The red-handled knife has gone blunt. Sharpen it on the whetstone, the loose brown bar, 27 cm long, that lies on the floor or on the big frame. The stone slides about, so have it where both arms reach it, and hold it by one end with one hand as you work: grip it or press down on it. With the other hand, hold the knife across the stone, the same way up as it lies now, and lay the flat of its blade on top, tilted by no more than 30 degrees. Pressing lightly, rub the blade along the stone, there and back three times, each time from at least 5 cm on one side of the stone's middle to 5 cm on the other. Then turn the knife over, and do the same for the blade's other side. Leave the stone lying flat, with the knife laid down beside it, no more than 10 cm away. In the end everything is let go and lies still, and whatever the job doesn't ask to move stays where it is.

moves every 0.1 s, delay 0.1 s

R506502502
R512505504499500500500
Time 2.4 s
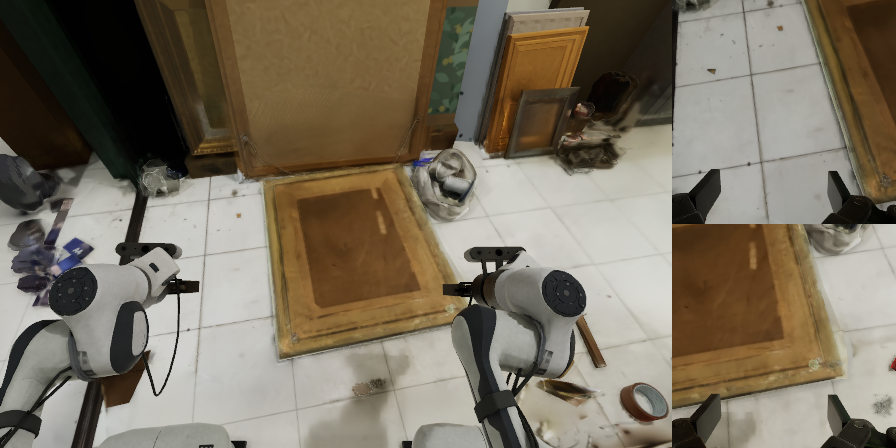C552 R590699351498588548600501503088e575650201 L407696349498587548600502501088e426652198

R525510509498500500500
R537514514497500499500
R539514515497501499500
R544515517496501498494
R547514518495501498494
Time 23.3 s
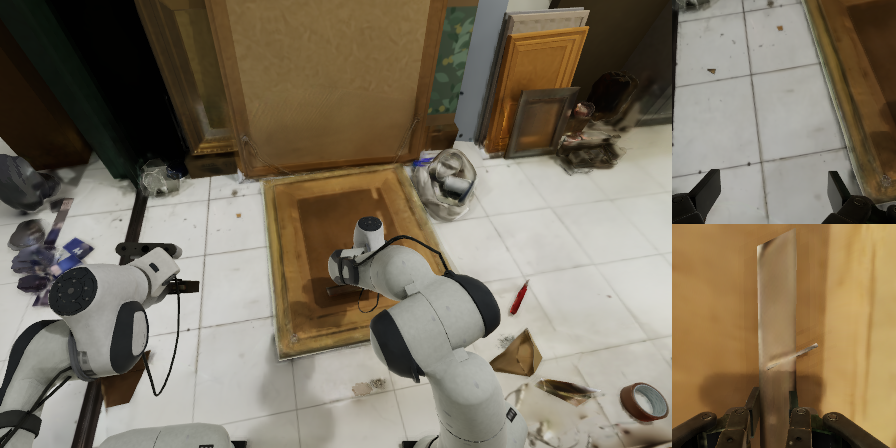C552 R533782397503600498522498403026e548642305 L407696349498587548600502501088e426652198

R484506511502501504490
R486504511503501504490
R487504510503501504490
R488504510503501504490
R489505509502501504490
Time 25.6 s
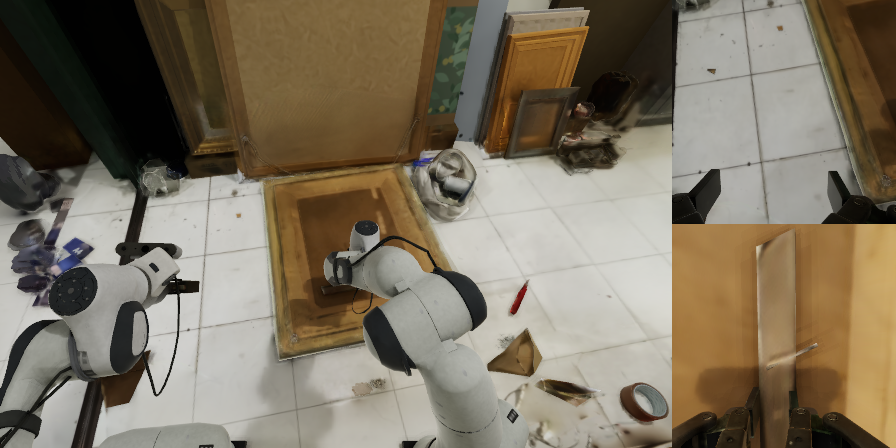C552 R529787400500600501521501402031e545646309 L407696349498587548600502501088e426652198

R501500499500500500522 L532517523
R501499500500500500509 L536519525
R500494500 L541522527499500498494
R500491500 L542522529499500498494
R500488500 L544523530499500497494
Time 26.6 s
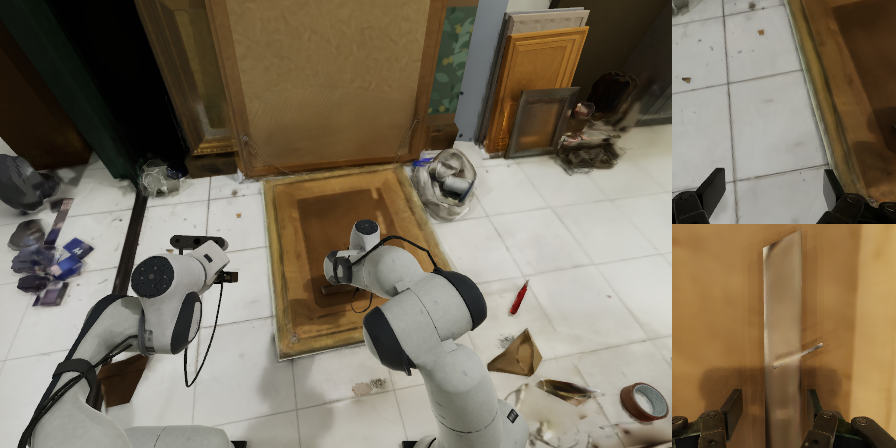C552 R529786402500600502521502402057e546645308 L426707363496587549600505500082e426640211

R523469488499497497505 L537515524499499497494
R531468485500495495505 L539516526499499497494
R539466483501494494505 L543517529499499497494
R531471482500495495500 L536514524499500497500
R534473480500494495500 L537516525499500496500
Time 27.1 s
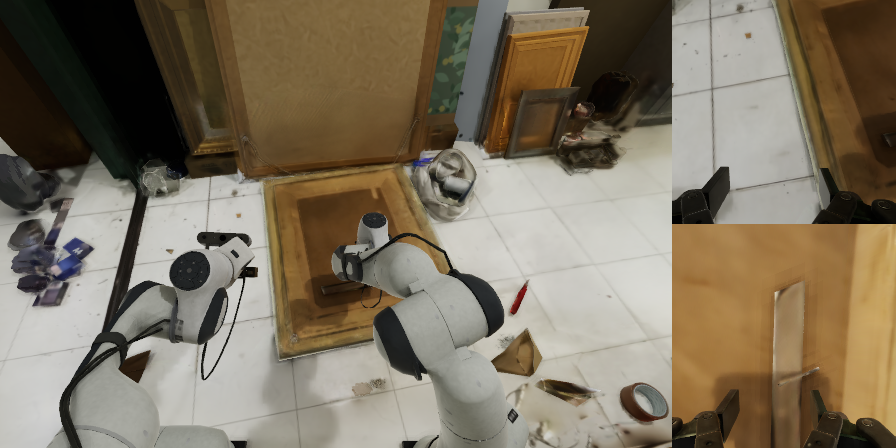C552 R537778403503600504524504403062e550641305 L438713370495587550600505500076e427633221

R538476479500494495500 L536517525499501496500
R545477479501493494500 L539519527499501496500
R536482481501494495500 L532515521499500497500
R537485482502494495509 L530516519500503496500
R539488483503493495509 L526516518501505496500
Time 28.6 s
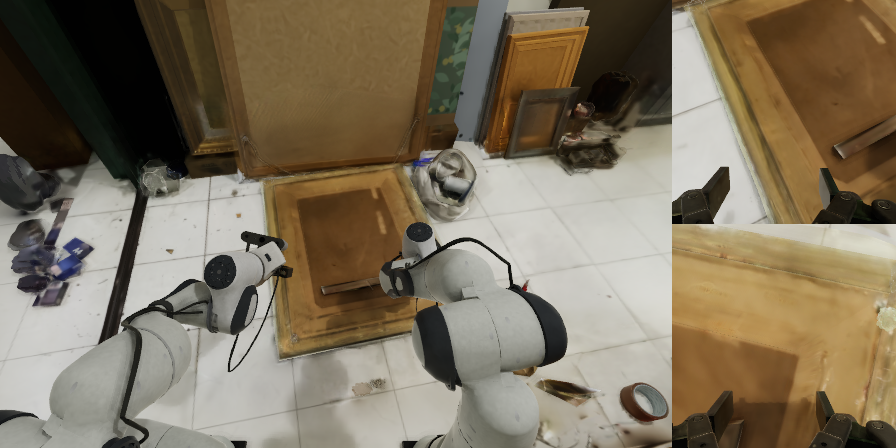C552 R580770397519597514544505410071e565632296 L461729384518583553596497473076e422624251

R536493485503494497500 L515521503503512497500
R537493486503493497500 L515521504503514497500
R542493485503492497500 L517521505504515496500
R533493486502494498500 L514518504503512497500
R534493486502494498500 L516519504503513497500e470507541
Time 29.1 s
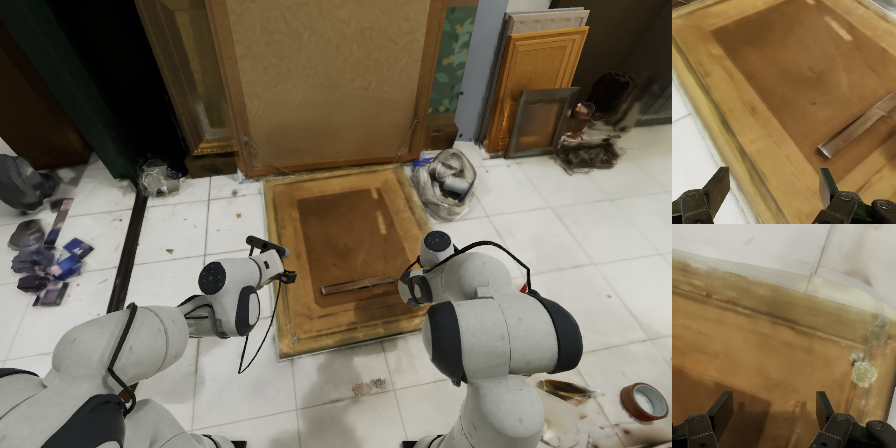C552 R596770395524595519550505414071e568631296 L466736385530580552590494457076e414624263

R535493486503493498500 L517519505504514497500
R540494487503492497500 L519520507505516497500
R532494487502494498500 L517514505504513496500e464515539
R533495487502494498500 L521513502504515494500e456520539
R534495488503493498500 L524512501504516493500
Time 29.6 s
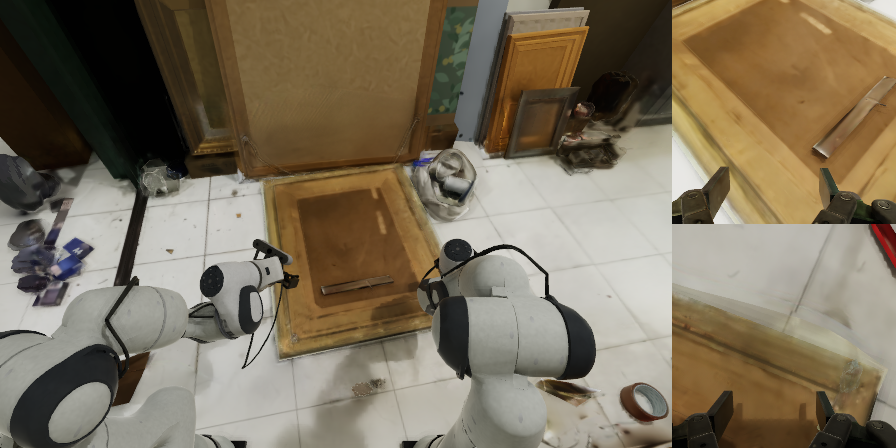C552 R611770393527594523556504417071e572630296 L469743387537577551583497445076e406627277

R539495488503492497500 L526512501504518491500
R533496488503494497500 L523509499503515491500
R535497488502494497500 L524509500503516490500
R536499489502493496500 L526510501504516490500
R541500490503492496500 L528512504505518490500
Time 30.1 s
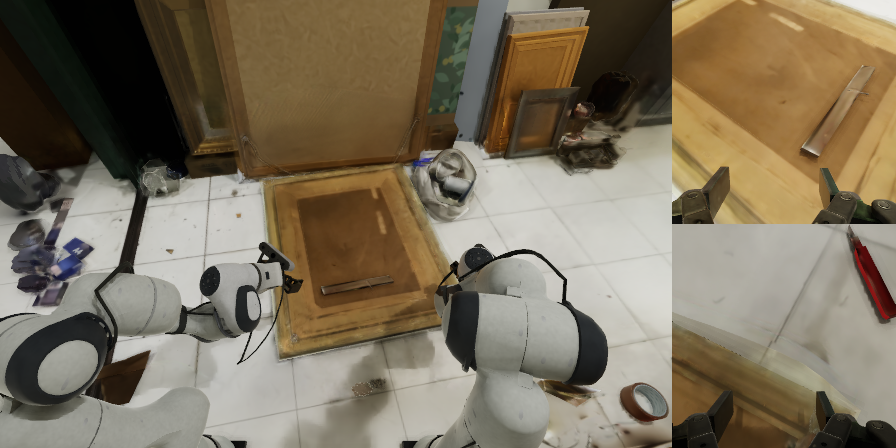C552 R625768391529591528562505421071e576630296 L473749388547575546573497431076e395633289

R532501491502494497500 L525509504504514490500
R533502491502494496500 L526510504504515490500
R533502493502494496500 L527511505504516490500
R538502493502492495500 L528514506505517490500
R530503494502494496500 L526511505503514491500
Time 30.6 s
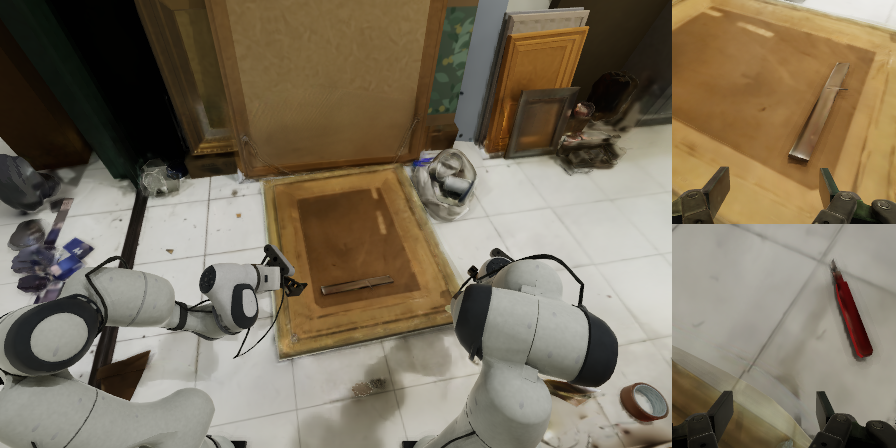C552 R640768388532589534567504426071e582632298 L478755389558571540560497420076e384643298

R534504494502494496500 L527512506503515491500
R535505496502493496500 L528513506504516491500
R540507497502492495500 L529516507505518491500
R533506498502493496500 L525513506504514491500
R534510499502494496500 L526514506504514491500
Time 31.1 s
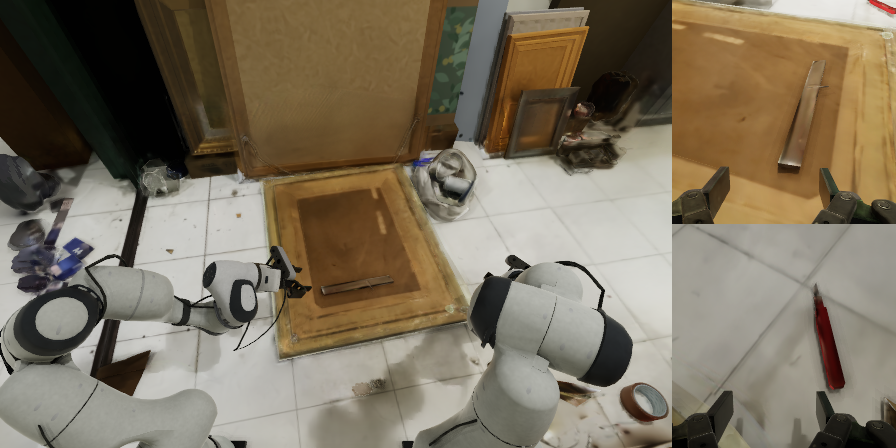C552 R652769386534586538572503430071e589633301 L483760390566568533546498411076e378652304

R532513501502493496500 L527514506504515491500
R531514503501493496500 L527515506504515491500
R527514502501494497500 L525512507503513492500
R522515504501495497500 L524512507503510492500
R516514506501496498500 L522511506503508493500
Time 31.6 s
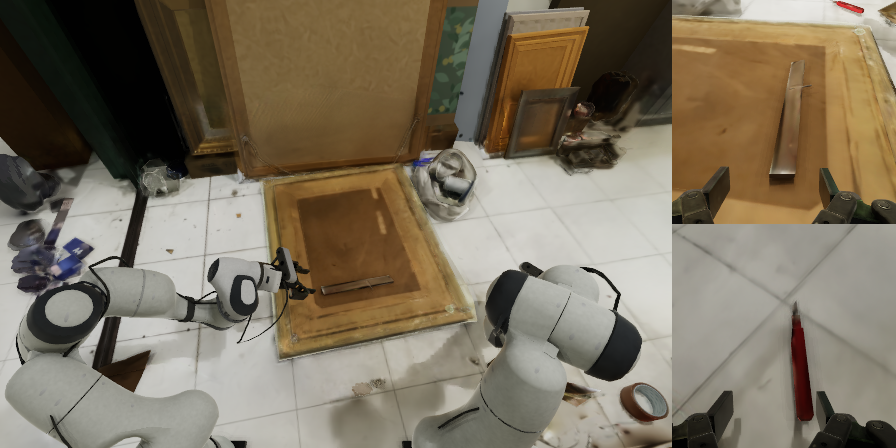C552 R667773384536583543576501435071e598639305 L488766391574563523531499405076e372664311

R511513507500496499500 L521511505503507494500
R508512507500496499500 L520510504502507495500
R507509506500496499500 L518508503502506495500
R507507505500497499500 L517506504502505495500
R504508505 L516506503502504495500
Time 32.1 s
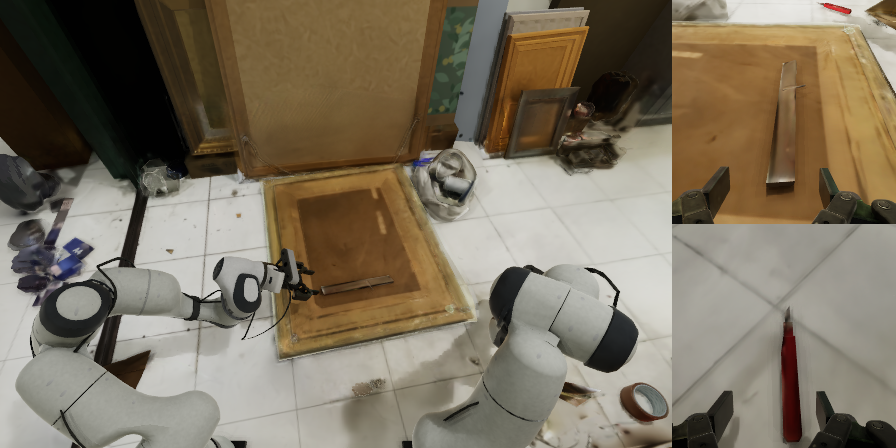C552 R672777385536582544577500436071e603643310 L491770392577561519525499403076e371671315

R502508506 L516507503502504496500
R501508506 L516508502501503496500
R500506505 L514505502501503496500
R499504503 L513503502501503496500
R499502502 L511501502502502496500
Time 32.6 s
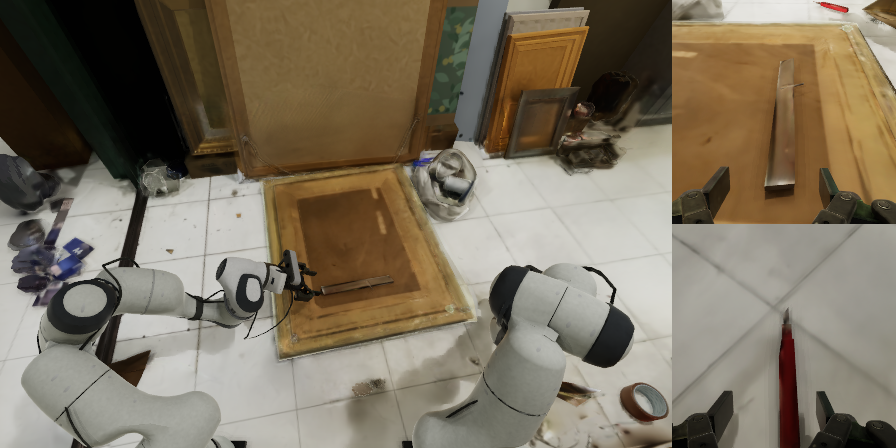C552 R674780386537582544578499437071e604646312 L493773392578561518523499403076e372673317

R498501501 L510500502502502496500
R497500501 L510500502502502496500
R497500501 L511500502502502496500
R498500500 L510500502501502496500
L508500501500501497500
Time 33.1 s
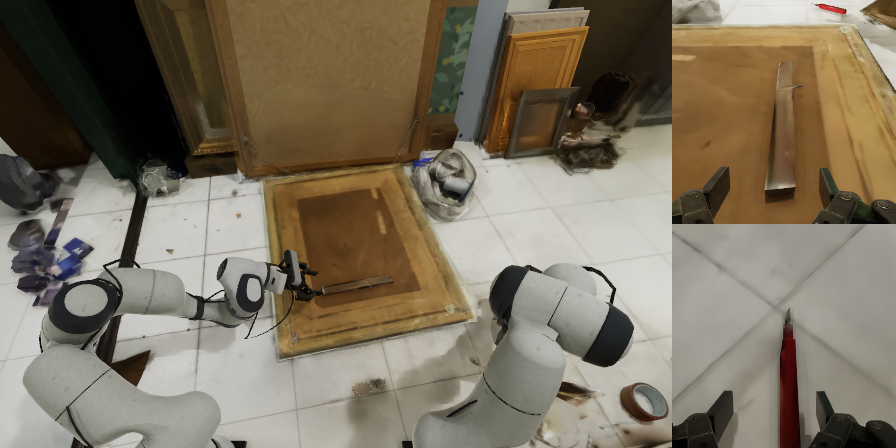C552 R674780387536582545578499438071e605646312 L494773392578560518522500402076e372675317

L505500501
hold
hold
L498499499
L498499499
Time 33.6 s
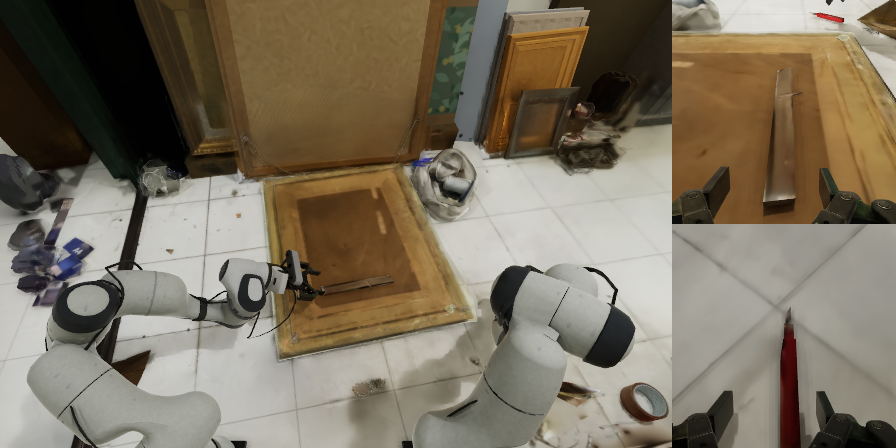C552 R674780387536582545579500438071e605646312 L496773393581557517521499402076e371679318

L498499498
L498499498
L498499499
L498499499
L498499499
L498499499
L498499499
L498499499
L499499498
L499500498
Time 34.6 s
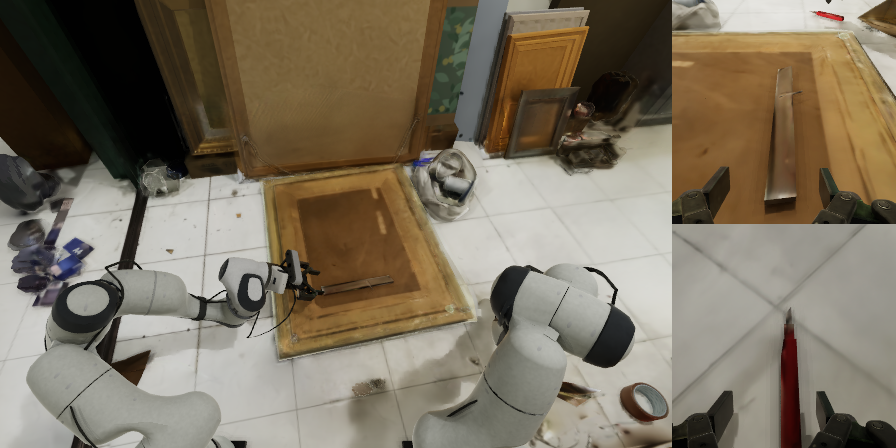C552 R674780387536582545579500438071e605646312 L496773393580557517521500402076e371678318

L500500498
L501500498
L501500498
L501500498
hold
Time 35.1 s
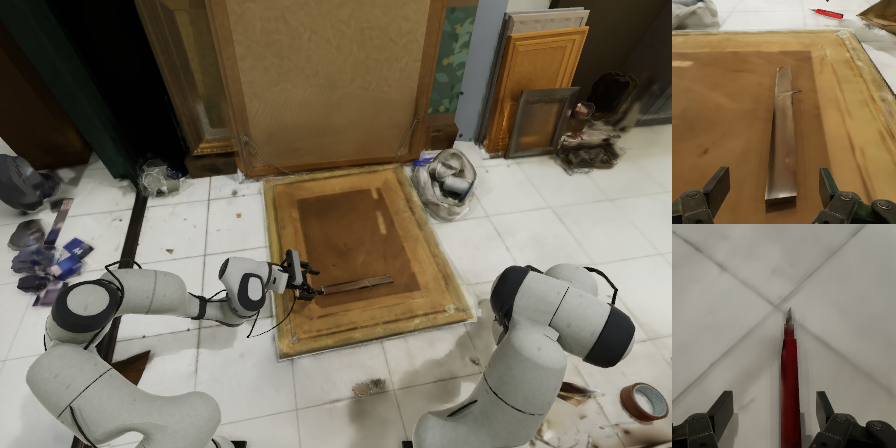C552 R674780387536582545579500438071e605646312 L496773393580558517520500402076e371677318

hold
hold
hold
hold
R497494497499501501500
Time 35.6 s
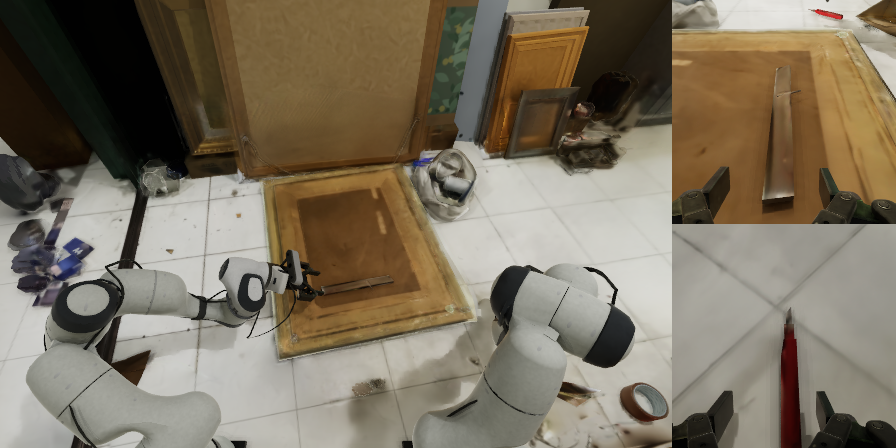C552 R674780387536582545579500438071e605645311 L496773393580558516521499402076e371677318

R494488495499503503500
R488472487496507506500
R482457479494511509500
R474447465492514511500
R468442452492516512500
R465455442492515512500
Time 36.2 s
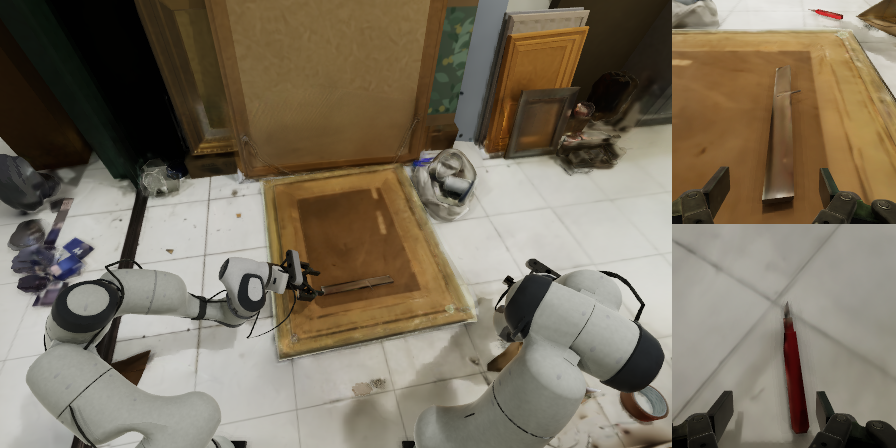C552 R670772385532587537571504430071e605638300 L496773393580558517521499402076e371677318

R464473437492513511500
R463489438491510510500
R464499441492510510500
R466500444493510510500
R467499446493510510500
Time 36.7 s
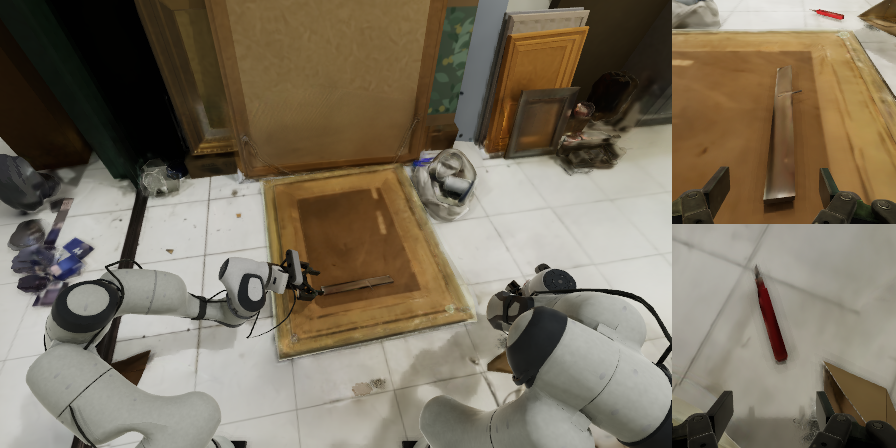C552 R661763368527593525558505419071e595627281 L496773393580558517521500402076e371677318

R474497458495507507500
R474496459495507507500
R472496458495508508500
R469496453494510509500
R474495463496507507500
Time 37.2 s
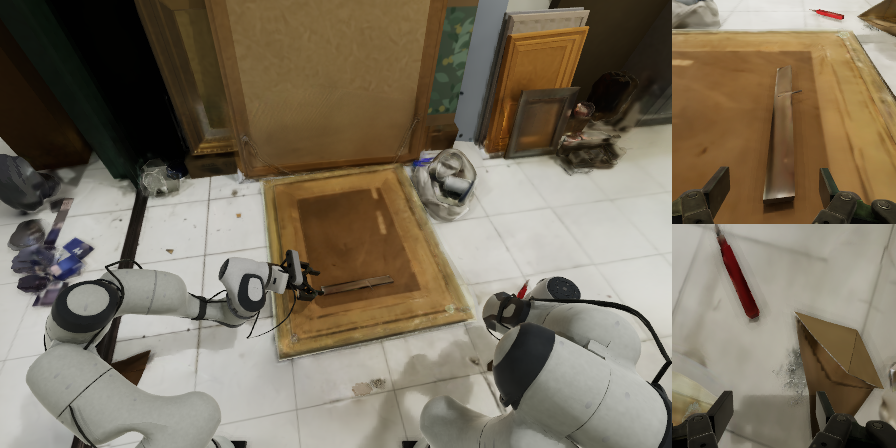C552 R652764352519597514546504411071e586624273 L496773393580558517521500402076e371677318

R475500462496508507500
R476507460496510509500
R477512460496511510500
R482517466496511509500
R486518473497509508500
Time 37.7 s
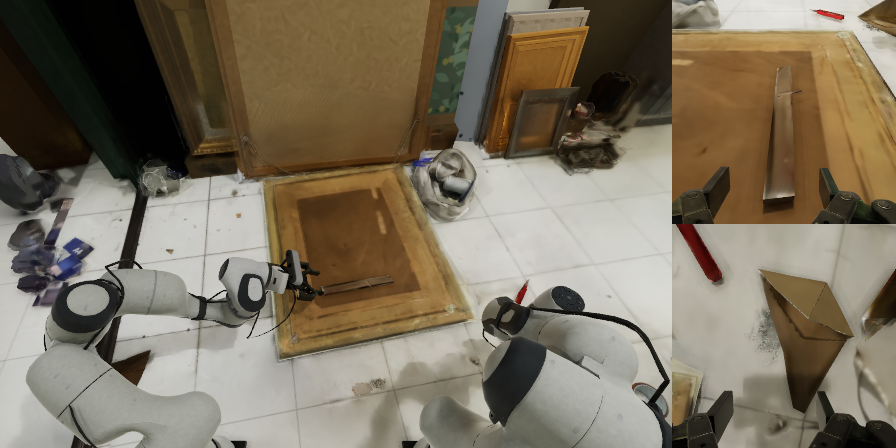C552 R646766339511599506536502407071e581623269 L496773393580558517521499402076e371677318

R488518480497508507500
R491518484498507507500
R492518487498507506500
R494516490498506505500
R495515492499505505500
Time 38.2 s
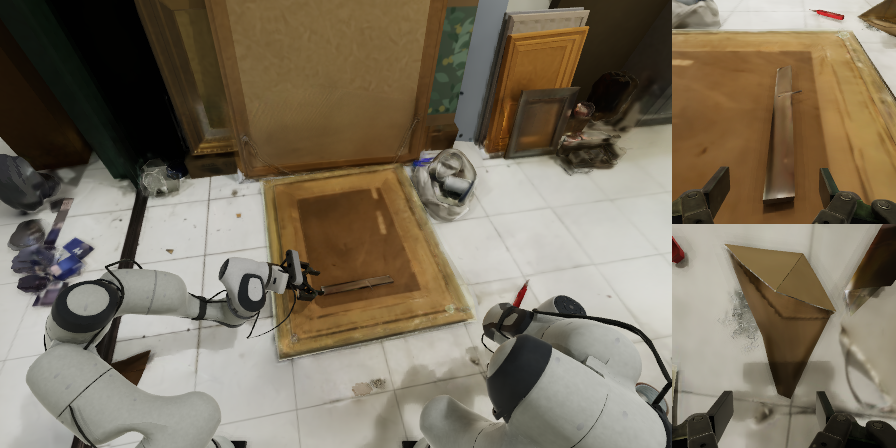C552 R644771333506600502529500404071e583623269 L496773393580558517521499402076e371677318

R496514493499504504500
R497513494499504504500
R497513495500504504500
R498512496500504504500
R498509498500504503500
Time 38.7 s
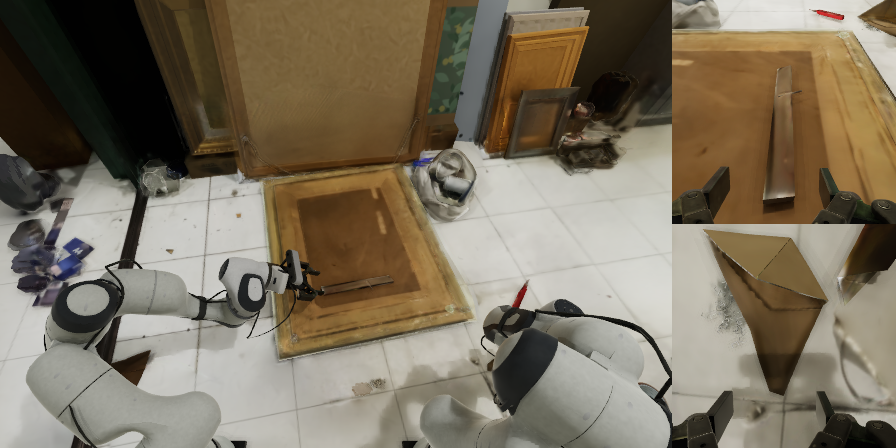C552 R643775330502600500526499404071e585624271 L496773393580558517521499402076e371677318

R499507500501503502500
R500505502501503502500
R500503503
R500503503
R500503502
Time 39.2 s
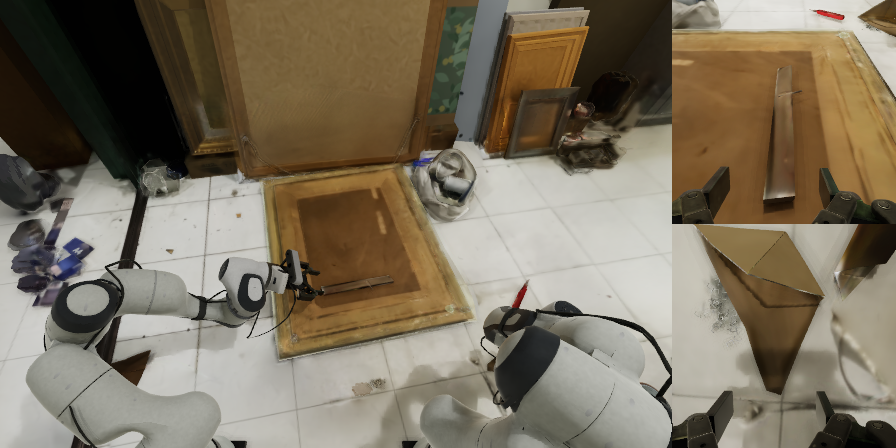C552 R642776329501600499525499403071e586624272 L496773393580558517521499402076e371677318

R500503502
R500503502
R500502501
hold
hold
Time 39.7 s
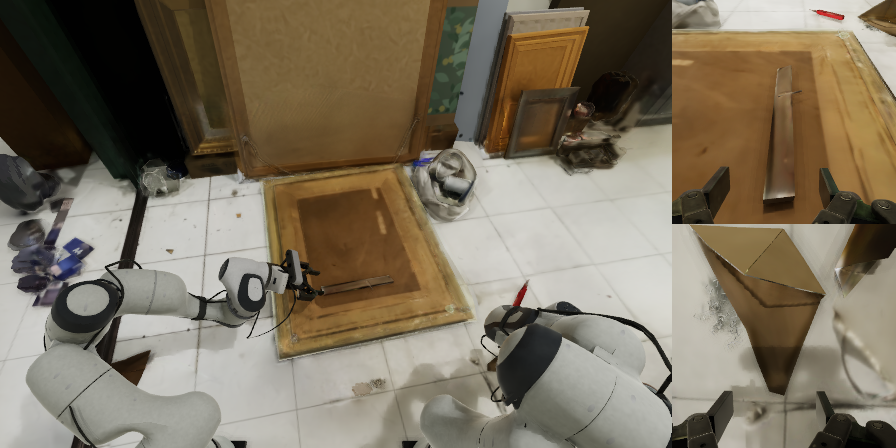C552 R642777330500600500522500402071e587624273 L496773393580558517521499402076e371677318

hold
hold
hold
R500502500
R499506500
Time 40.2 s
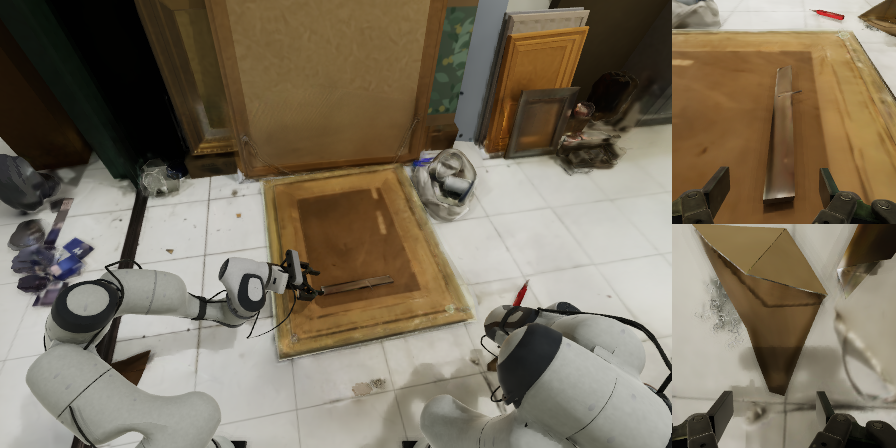C552 R642777330500600500523500403071e588624273 L496773393580558517521499402076e371677318

R497515499
R495524498500501500500
R493531498500502500493
R492534497499502500493
R492529497499502500494
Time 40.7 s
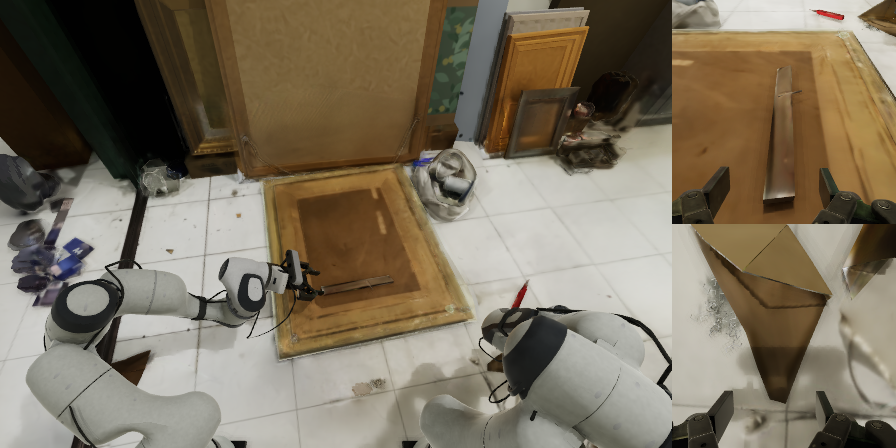C552 R642782330501600501523501403068e592626277 L496773393580558517521500402076e371677318

R492525498499502500495
R493520499499502500495
R494516500499502500495
R495513500
R496511501499502500496
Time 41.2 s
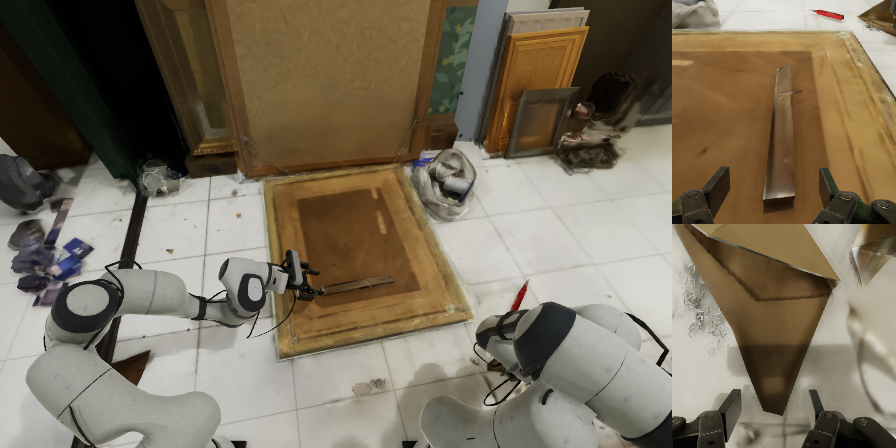C552 R641791329500600501522501402059e599629283 L496773393580558517521500402076e371677318

R496510502
R497511502
R497508502
R497508502
R497507502
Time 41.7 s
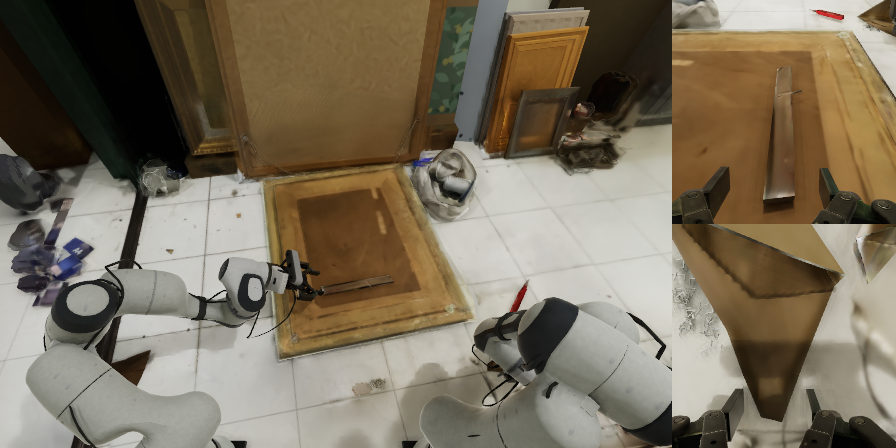C552 R640794329499600501521501402055e601630285 L496773393580558517521500402076e371677318

R498505502499501499491
R498503502499501499491
R497502502499501499492
R497501502
R496501502
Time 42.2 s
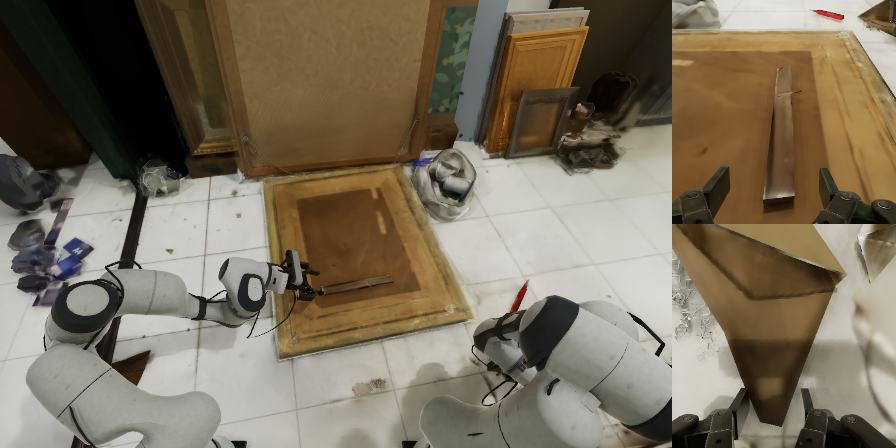C552 R641795329499600500521501402046e603631287 L496773393580558517521500402076e371677318

R497501502
R497501501
hold
hold
hold
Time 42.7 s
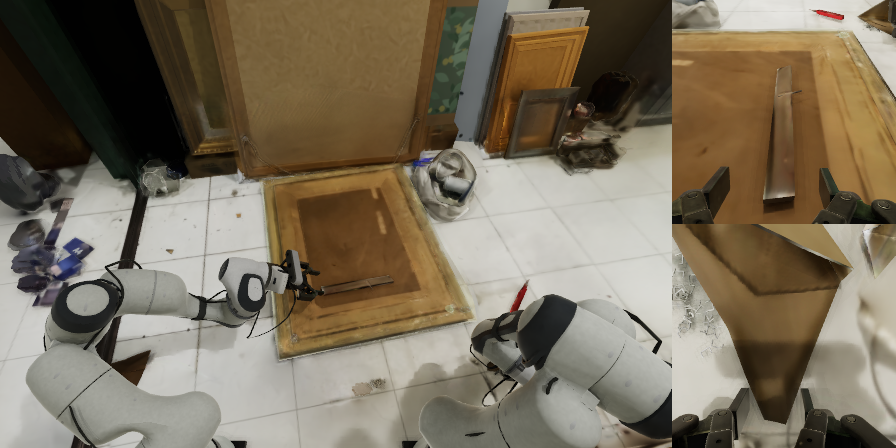C552 R640796330500600500520500402046e602631287 L496773393580558517521500402076e371677318

R501500499500500500494
R501499499501500500494
R500499500501500500495
hold
hold
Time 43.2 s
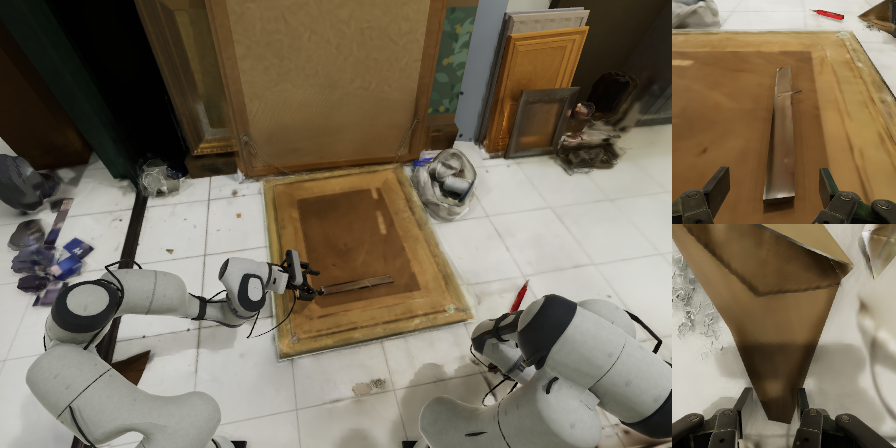C552 R640796330500600500520500402040e602631287 L496773393580558517521500402076e371677318

hold
hold
hold
hold
hold
R499500499500499500495
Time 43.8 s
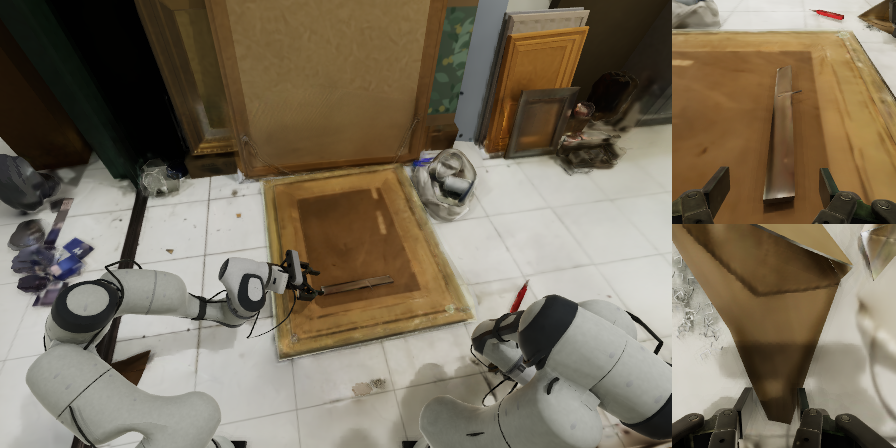C552 R640796330500600500520500402040e603631287 L496773393580558517521500402076e371677318

R499500499500499500495
R500499500500500500495
hold
hold
hold
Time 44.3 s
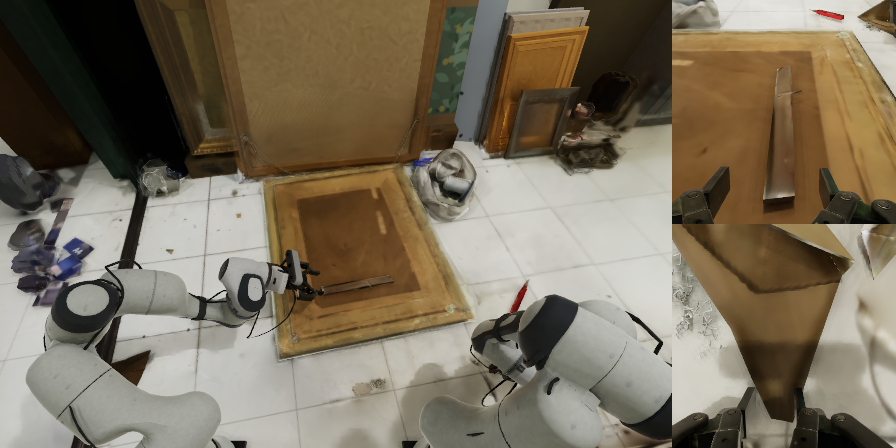C552 R640796330500600500520500402036e603631287 L496773393580558517521500402076e371677318

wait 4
R500499500500500500491
R500499500500500500491
R500499500500500500492
R499501498
R499501498
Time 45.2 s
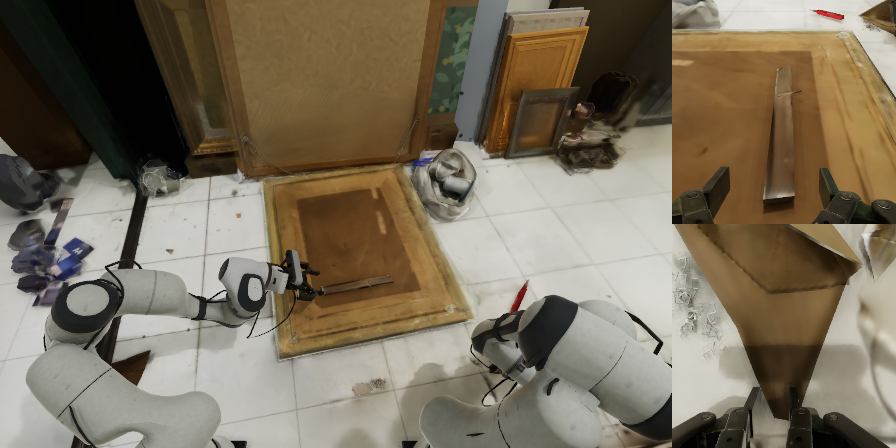C552 R640795330501600501520501402027e602631287 L496773393580558517521500402076e371677318

R499501498
R499501498
R499501498
R499501498
R499501498
R499501498499500500474
R499501499499500500474
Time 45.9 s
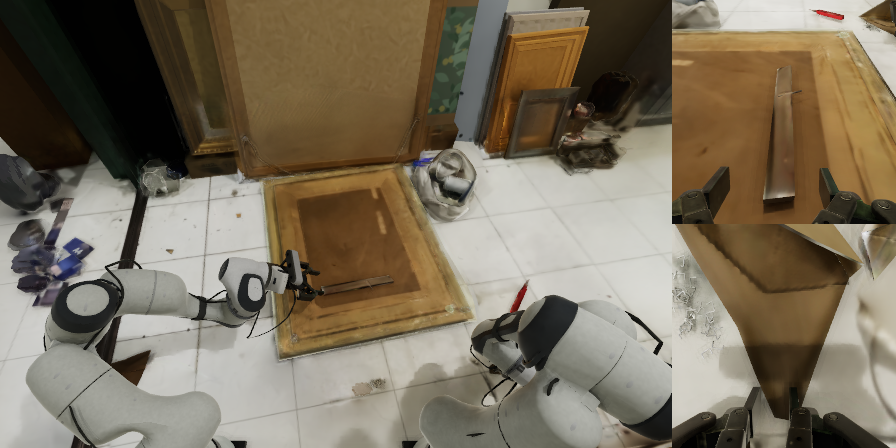C552 R640795330500600501520501402026e602631287 L496773393580558517521500402076e371677318

R500501499499500500475
R499502497499500501490
R500502498
hold
hold
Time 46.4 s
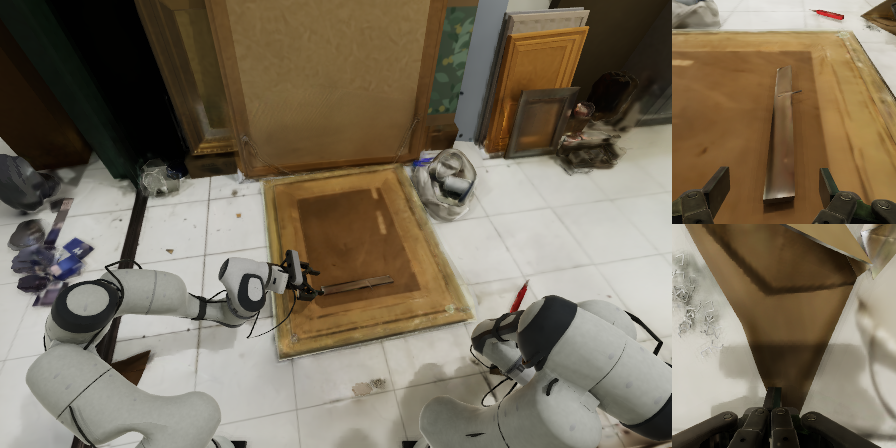C552 R640795330500600500520500402001e602631287 L496773393580558517521500402076e371677318

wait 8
R501497501
R501493501
R502484502499498499514
R502475504497495498500
R504468508495489496512
R506464513493484493500
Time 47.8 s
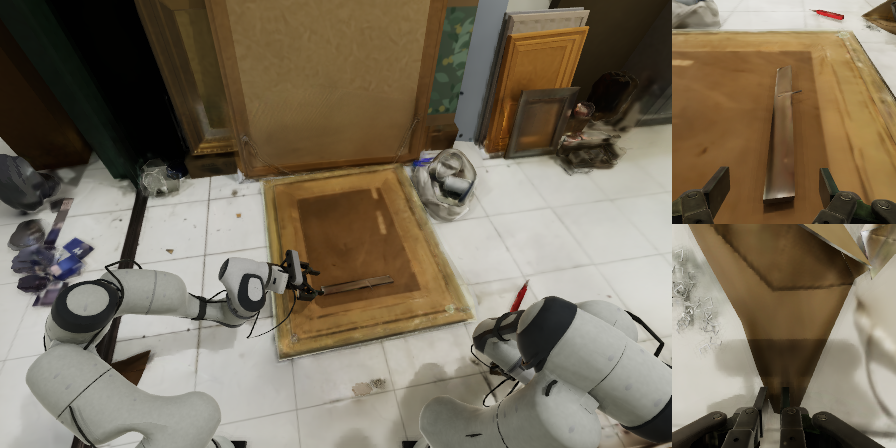C552 R640794329499600498524498403014e601630286 L496773393580558517521500402076e371677318

R508462519492480491511
R508462522492478490511
R509464523491477490521
R510465523491477489511
R511467523491477489517
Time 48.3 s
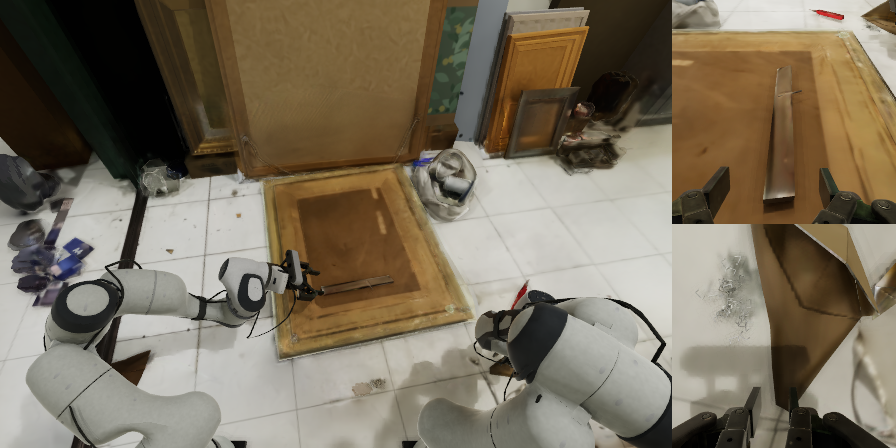C552 R641786333507599486549484414031e596628283 L496773393580558517521500402076e371677318

R510467523491477489507
R512469523491476489508
R513470522491475489500
R518474520491474489500
R522478518491474489500
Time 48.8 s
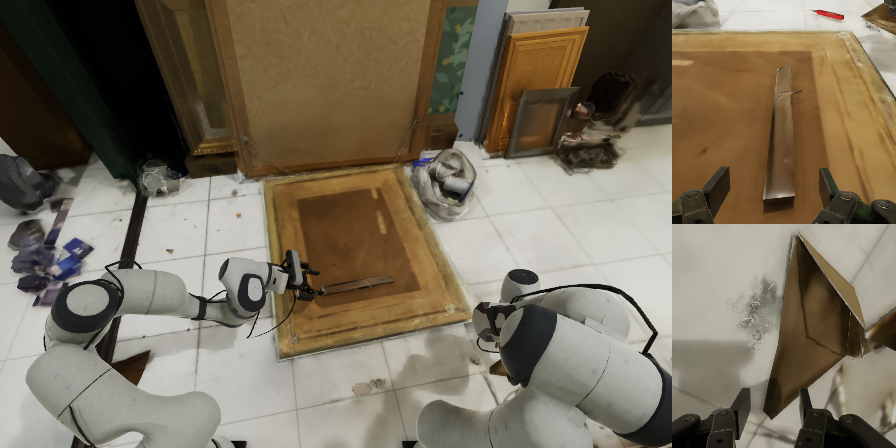C552 R645779338522595477570468436045e593627283 L496773393580558517521500402076e371677318

R525482517491474490500
R527485516491474490500
R528488517490474490500
R528491518490474490500
R527492519491475491500
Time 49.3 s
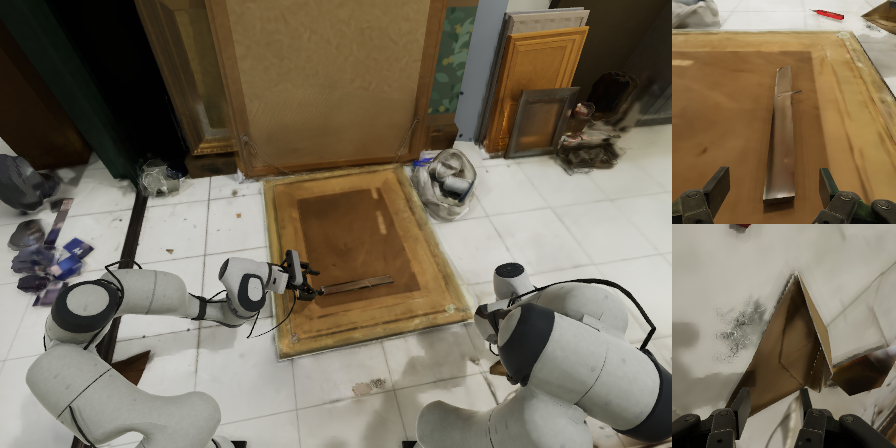C552 R654775339539588474582454466045e593628284 L496773393580558517521500402076e371677318

R524493519492478492500
R521493518493481493500
R519492517495484493500
R516492517496486494500
R514492516497487494500
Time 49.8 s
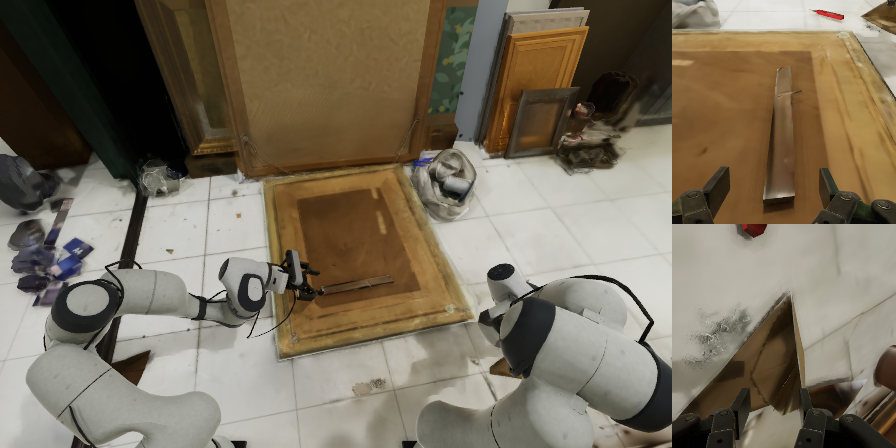C552 R661774341550583476584446492045e595629287 L496773393580558517521500402076e371677318

R514492515497488494500
R511492515498491495500
R510492515499491495500
R510492515499491495500
R508493514500493496500
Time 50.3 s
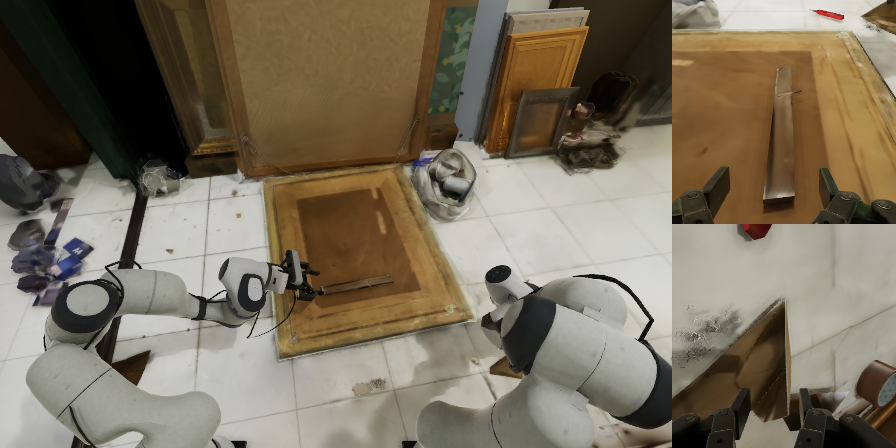C552 R665774342556580477583444504045e596629288 L496773393580558517521500402076e371677318

R506493514500495496500
R505493514501496497500
R504493514502496497500
R504493514502497497500
R503494513502497497500
